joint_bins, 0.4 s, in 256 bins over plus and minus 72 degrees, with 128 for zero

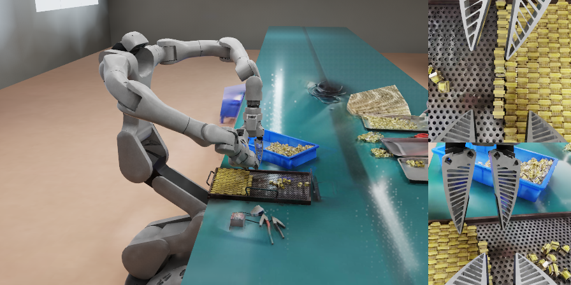R joints 1 -57 -114 -87 53 10 46, 531 -49 98, 7 79 -61, 99 0 12, 30. L joints -10 37 103 -101 -61 61 -31, 504 37 78, 5 -24 -97, -98 -20 0, 59. Camera 949 -1673 815, -32 88 -34, 94 34 0

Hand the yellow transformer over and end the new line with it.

128 126 128 128 127 129 129 64 129 123 128 134 128 128 128 40
